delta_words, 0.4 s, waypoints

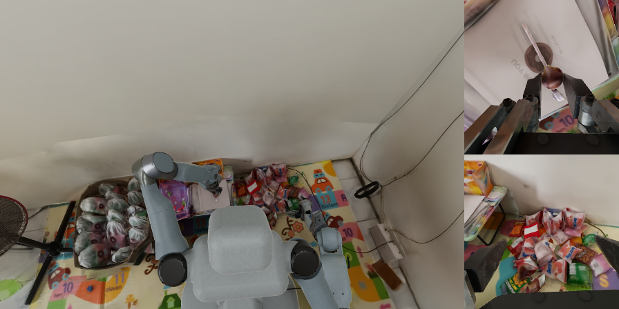R 298 1249 413, -32 57 76, 92 0 39, 101. L -107 1381 496, 7 100 1, 92 -6 -39, 24. Camera 1635, -1 88 48, 100 1 0

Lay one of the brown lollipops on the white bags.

L right 2 down 16 away 2 tipaway 0 close 24
